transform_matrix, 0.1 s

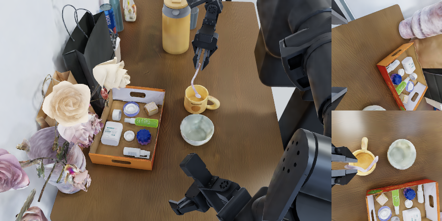R 211 -93 215, 14 31 -94, 98 -20 8, 14. L 263 359 151, 58 -40 -71, -57 -82 0, 106. Camera 275 698 950, 5 -61 -79, -100 -7 -1
right matrix: 0.162 0.976 0.144 0.211 0.928 -0.201 0.313 -0.093 0.334 0.083 -0.939 0.215; gripper: 0.014
left matrix: 0.583 -0.569 0.580 0.263 -0.402 -0.823 -0.402 0.359 0.706 0.001 -0.708 0.151; gripper: 0.106

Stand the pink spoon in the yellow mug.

right matrix: 0.152 0.978 0.142 0.210 0.935 -0.189 0.302 -0.101 0.322 0.087 -0.943 0.216; gripper: 0.000
left matrix: 0.583 -0.568 0.581 0.263 -0.402 -0.823 -0.402 0.359 0.706 0.001 -0.708 0.151; gripper: 0.105
